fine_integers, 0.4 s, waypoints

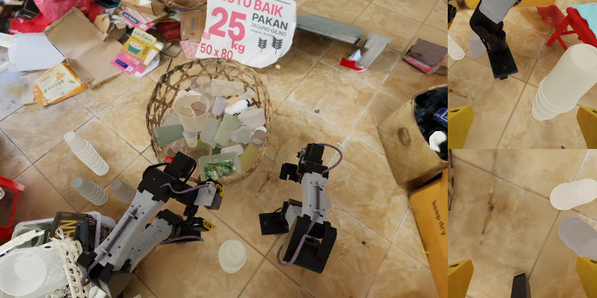R 166 -288 244, 31 -11 -94, -33 -94 0, 93. L 19 44 406, -33 -75 -58, -93 35 8, 93. Camera -168 29 1166, 47 -3 -88, -8 -100 -1
16576,-28829,24447,30024,-5076,5077,9319,1891,4448,40579,13178,-18206,5811,9331

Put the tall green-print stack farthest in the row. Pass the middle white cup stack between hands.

14072,-19088,30331,30938,252,5411,9400,11795,10500,39876,19522,-15455,8511,9362
